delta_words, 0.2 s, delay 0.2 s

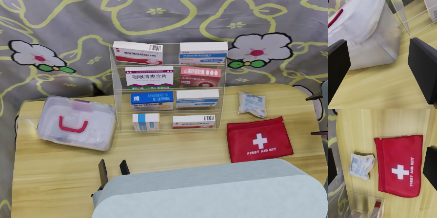R 414 816 272, -2 98 22, 9 22 -97, 88. L -149 924 153, -32 33 89, 82 57 8, 61. Camera 1020, 0 94 34, 100 0 0

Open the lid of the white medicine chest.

R right 0 close 1 L left 111 up 8 away 15 tipnear 2 cw 7 tipleft 43 close 1
